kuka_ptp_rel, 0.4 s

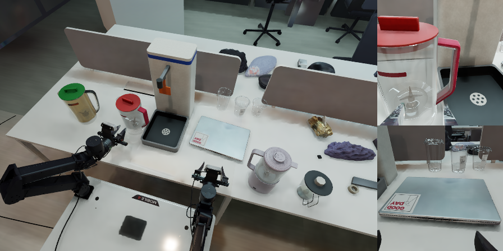R joints 0 1 1 -3 0 2, 245 -294 147, 99 3 -10, 2 -100 -4, 88. L joints -33 46 17 25 -23 -2, 300 197 200, 98 -15 -13, -15 -99 2, 36. Camera -210 -290 1056, 58 15 -80, 27 -96 1

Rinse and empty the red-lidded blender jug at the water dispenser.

L: PTP_REL {A1 -3.54, A2 7.24, A3 3.88, A4 3.14, A5 -2.49, A6 0.34}
L: GRIP(35.6)
